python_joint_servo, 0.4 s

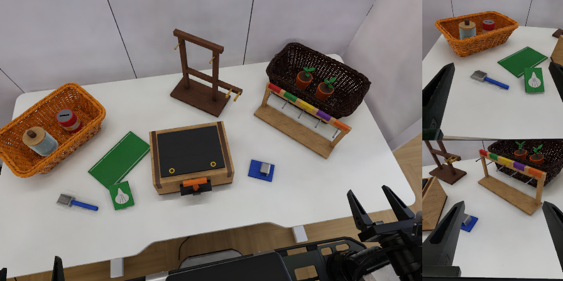R joints 11 15 -10 4 -10 10, 134 -337 232, 99 0 -15, -2 -99 -15, 81. L joints 0 2 -2 3 2 -4, 120 337 207, 100 3 -4, 3 -100 7, 98. Camera 45 7 757, 46 -9 -89, -18 -98 0
right.servo_j([0.184, 0.268, -0.178, 0.078, -0.167, 0.176])
right.gripper.move(0.081)
left.servo_j([0.006, 0.029, -0.027, 0.051, 0.042, -0.070])
left.gripper.move(0.098)

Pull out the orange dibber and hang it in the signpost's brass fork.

right.servo_j([0.568, 0.714, -0.469, 0.237, -0.442, 0.472])
right.gripper.move(0.080)
